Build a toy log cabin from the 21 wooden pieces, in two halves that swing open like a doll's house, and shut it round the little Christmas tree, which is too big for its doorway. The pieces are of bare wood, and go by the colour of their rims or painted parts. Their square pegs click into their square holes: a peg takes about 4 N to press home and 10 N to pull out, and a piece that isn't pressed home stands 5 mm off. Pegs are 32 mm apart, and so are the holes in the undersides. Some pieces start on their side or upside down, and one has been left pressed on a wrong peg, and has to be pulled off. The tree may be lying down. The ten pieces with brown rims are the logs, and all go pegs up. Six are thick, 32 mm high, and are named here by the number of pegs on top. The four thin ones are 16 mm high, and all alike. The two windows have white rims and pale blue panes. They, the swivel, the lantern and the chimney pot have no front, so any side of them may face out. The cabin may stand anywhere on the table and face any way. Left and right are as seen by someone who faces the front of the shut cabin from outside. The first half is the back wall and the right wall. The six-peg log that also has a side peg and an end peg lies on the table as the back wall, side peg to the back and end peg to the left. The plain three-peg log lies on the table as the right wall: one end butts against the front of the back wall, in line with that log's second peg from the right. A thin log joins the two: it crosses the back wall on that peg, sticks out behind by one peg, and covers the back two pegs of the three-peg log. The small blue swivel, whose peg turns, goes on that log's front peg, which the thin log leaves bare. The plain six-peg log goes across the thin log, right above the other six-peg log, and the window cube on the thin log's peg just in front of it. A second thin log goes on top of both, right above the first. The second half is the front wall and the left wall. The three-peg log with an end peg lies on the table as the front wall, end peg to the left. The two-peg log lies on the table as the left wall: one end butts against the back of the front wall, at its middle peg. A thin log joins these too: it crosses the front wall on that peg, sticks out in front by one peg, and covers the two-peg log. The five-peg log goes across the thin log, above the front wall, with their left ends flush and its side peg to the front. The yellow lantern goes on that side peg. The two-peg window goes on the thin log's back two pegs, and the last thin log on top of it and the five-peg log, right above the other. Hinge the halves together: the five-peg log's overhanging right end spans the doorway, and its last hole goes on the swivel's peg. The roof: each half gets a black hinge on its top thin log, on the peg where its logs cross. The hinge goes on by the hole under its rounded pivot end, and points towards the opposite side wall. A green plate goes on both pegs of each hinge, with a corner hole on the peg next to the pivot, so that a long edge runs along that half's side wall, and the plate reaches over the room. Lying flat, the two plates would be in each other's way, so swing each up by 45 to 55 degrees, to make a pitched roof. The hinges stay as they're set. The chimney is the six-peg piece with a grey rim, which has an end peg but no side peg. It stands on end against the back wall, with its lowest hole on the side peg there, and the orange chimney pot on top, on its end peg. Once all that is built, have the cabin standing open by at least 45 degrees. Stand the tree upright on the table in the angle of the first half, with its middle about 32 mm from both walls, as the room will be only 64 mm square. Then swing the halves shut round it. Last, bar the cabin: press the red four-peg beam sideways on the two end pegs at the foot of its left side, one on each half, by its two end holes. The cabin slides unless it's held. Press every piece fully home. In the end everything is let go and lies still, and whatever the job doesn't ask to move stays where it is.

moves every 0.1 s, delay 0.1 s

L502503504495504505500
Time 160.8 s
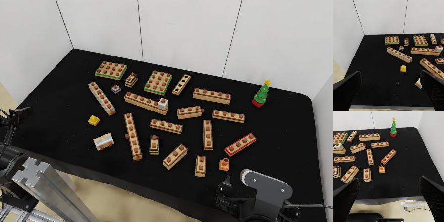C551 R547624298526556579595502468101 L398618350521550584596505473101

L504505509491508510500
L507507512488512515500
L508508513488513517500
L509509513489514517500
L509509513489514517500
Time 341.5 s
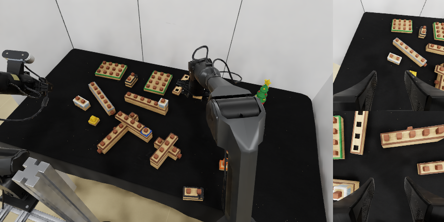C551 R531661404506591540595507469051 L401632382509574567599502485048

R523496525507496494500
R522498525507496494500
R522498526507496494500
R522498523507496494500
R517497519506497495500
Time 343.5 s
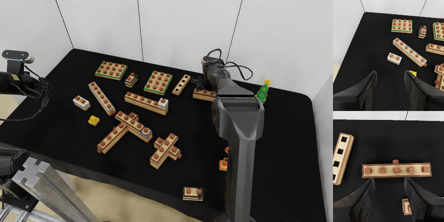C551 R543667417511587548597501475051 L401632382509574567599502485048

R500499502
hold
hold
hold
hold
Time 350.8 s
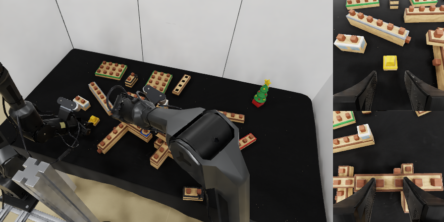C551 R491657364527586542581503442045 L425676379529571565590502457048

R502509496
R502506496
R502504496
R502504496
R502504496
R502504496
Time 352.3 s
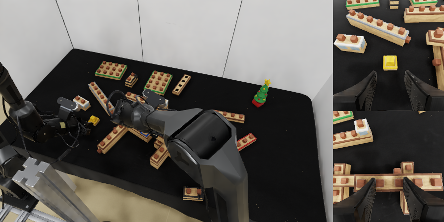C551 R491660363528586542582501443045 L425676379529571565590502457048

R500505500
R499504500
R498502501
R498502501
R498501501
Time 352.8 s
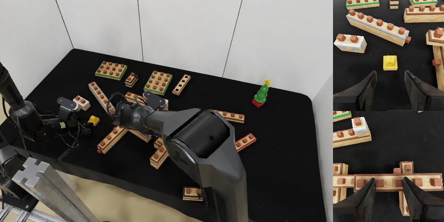C551 R491661363529586542582500443045 L425676379529571565590502457048

R498501501
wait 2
R499501500
hold
R500501500
R500502500
R500502500
R501502500
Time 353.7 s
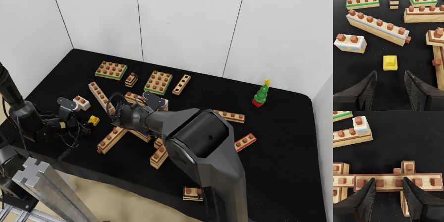C551 R491661363528586542582501443045 L425676379529571565590502457048

R501502500
R501502500
R501502500
R501502499
R501502499
R501502499
R501502499
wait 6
R500497499
R500494499500500499490
R501493498
R502493498
R501495499
R500497500
R499497500
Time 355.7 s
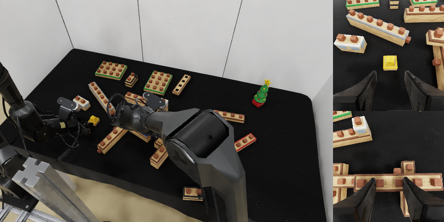C551 R491661363529586543582501443045 L425676379529571565590502457048

R499498500
R499498500
R499498500
R499498500
R499498500
R499498500
R500498500
R500498500
R500498500
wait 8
R500496500
R501493499
R502493500
R502492501
R500496502
R499499503
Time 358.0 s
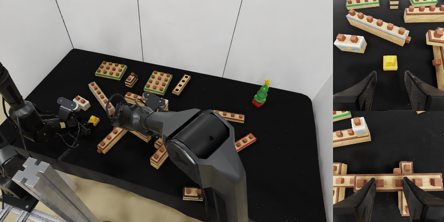C551 R492660362530586542582499443045 L425676379529571565590502457048

R499500503
R499501502
R498501502
R498501502
R498501502
R498501502
R499501502
R498501502
R499501502
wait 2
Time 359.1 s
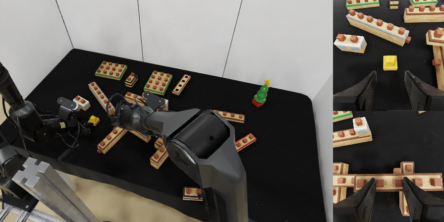C551 R491661363529586543583500444045 L425676379529571565590502457048

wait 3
R499500499
R498501498
R499501498
R499501498
R499502499
R499502499
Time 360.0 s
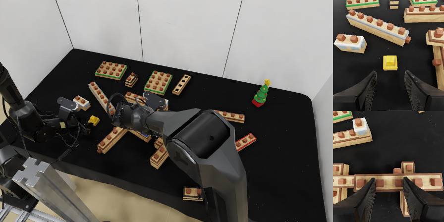C551 R491661363529586543582501443045 L425676379529571565590502457048

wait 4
R499501499
R500502499
R500502499
R500502500
hold
R500502500
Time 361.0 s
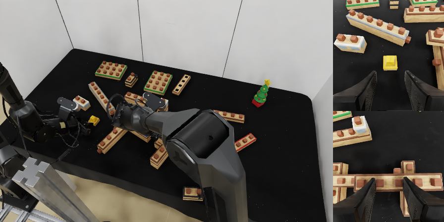C551 R491661363529586543582501443045 L425676379529571565590502457048

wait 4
R501497500
R501492500
R502492500499501500490
R503491501
R503493501
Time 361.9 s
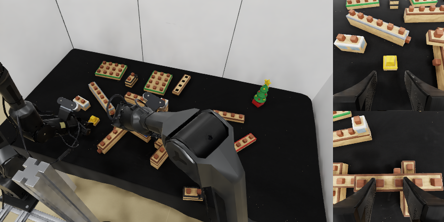C551 R491662362529586542582500443045 L425676379529571565590502457048

R502496502
R501497501
R501497501
R501497501
R501497501
R501497501
R501497501
R501497501
R501498501
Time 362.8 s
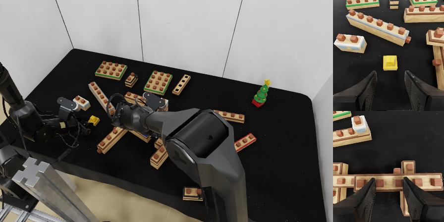C551 R491661362529586542582501442045 L425676379529571565590502457048

R501498501
R501498501
hold
hold
hold
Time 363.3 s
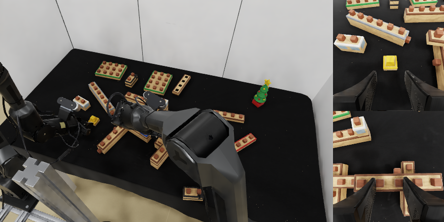C551 R491661363529586542582500442045 L425676379529571565590502457048

R500499500501499500490
R499500499
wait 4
R500501500
hold
R499501500
R499502500
R499502500
R499503500
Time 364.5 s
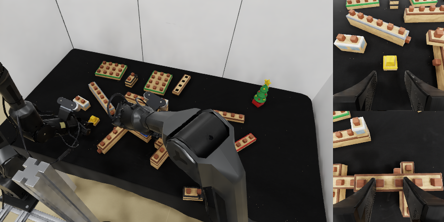C551 R492661363529586542582500442045 L425676379529571565590502457048

R499503500
R499503500
R499503500
R499503499
R499503499
R500503499
R500503499
R500503499
R500503499
R500503499
R500502500
R500502500
R500502499
R500502500
R500502500
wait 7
R500498499
R501494499
R499493499
R497493498500499500490
R497495499
R497497500
R497498499
R497498499
R497498499
R497498499
R497498499
R497498499
R497498499
R497498499
R498498499
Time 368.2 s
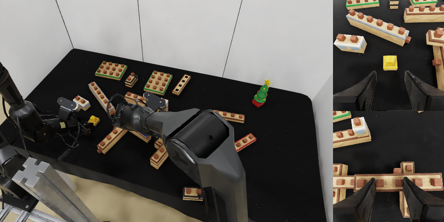C551 R491662362529586543582500443045 L425676379529571565590502457048

R500498501
R500495502
R500494502
R500495502
R500495502
R500495502
R500496502
R500496502
R500496501
R501497501
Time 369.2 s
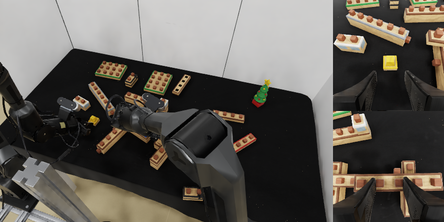C551 R491662362529586542582501443045 L425676379529571565590502457048

R501498501
hold
hold
R502501500
R502502500
R502502500
R501501499
R501501499
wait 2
R503499499
R504498499
R504498499
R504500499
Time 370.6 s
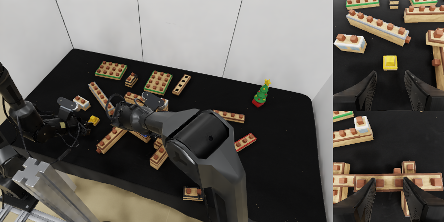C551 R490660362528586543583502444045 L425676379529571565590502457048

R504501499
R503501499
R502500499
R503500499
R502500499
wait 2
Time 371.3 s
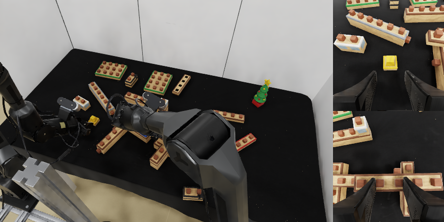C551 R491661362528586543582501443045 L425676379529571565590502457048

hold
R499500500
R498501501
R498501501
R498502501
R498502501
R498502501
R498502501
R497502501
R498502501
R498502501
R498501501
R499501501
R499502501
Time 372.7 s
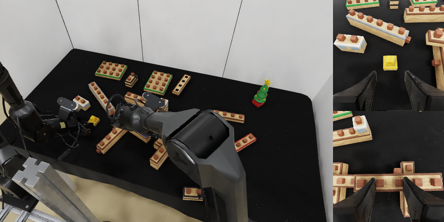C551 R491661362528586543583501444045 L425676379529571565590502457048

R499502500
R499503500
R499503500
R499503499
R499503499
R499503499
R499503499
R499503499
R500503499
R500503499
R500503499
R501503499
R501503499
R501502499
R501502499
R500502499
R501502499
R501498500
R502494500499501500490
R501494498
R499494497
R498496498
R498498499
R498498499
R498499499
R498499499
R498498499
R498498499
R498498499
R498498499
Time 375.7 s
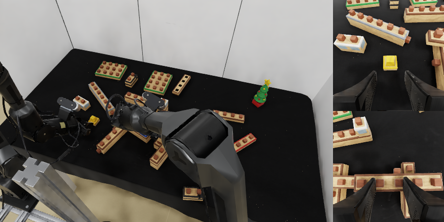C551 R491661363529586543582501443045 L425676379529571565590502457048

R499498499
R499498499
hold
hold
hold
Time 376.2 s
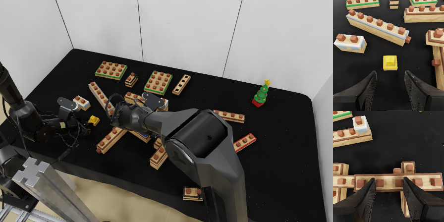C551 R490661362529586542582501442045 L425676379529571565590502457048

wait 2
R501496500
R501493500
R503493500
R504493500
R504495501
R503497502
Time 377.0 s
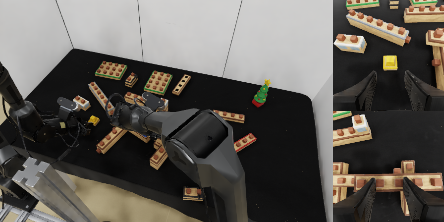C551 R490661362529586542582501442045 L425676379529571565590502457048

R503498502
R503498502
R503498502
R503498502
R503498502
R503498502
R502498501
R502498501
R502499501
R501498501
R501498501
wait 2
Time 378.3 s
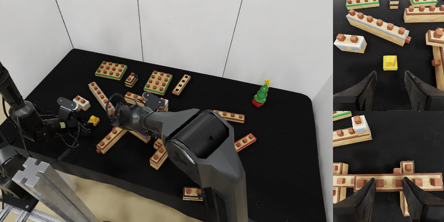C551 R491661362529586542582501443045 L425676379529571565590502457048

hold
hold
R499500500
R498500499
R498500499
R498500499
R498501499
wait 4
R499501500
R499502500
R499502500
R500502500
R500503501
R500503501
R500503500
R500502500
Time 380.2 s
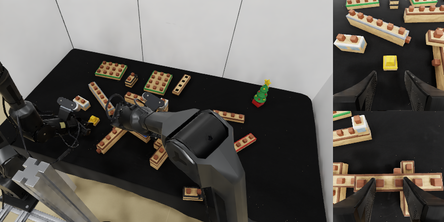C551 R491661362529586542582501443045 L425676379529571565590502457048

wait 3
R501497500
R502493500499500500490
R503493500
R504493499
R502495499
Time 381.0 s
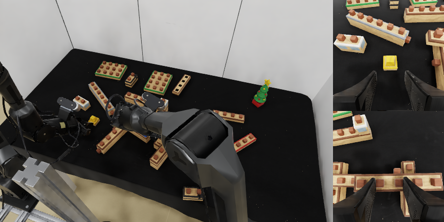C551 R490661362528586542583501444045 L425676379529571565590502457048

R502497500
R502498500
R502498500
R502498500
R502498500
R502498500
R501498500
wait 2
